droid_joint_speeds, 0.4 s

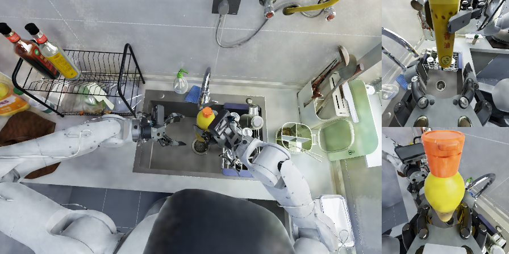R joints -38 -57 48 -121 -25 -4 46, 406 70 343, 36 91 -21, 93 -37 0, 55. L joints 136 15 -119 -120 21 -25 24, 374 120 276, 33 -93 -15, -94 -34 1, 87. Camera 185 38 931, 31 9 -95, 28 -96 0

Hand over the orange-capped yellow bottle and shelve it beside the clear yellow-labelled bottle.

[0.03, -0.04, -0.03, 0.02, -0.01, 0.00, 0.02, 0.88, 0.02, 0.08, -0.03, 0.01, -0.04, 0.02, 0.01, 0.27]
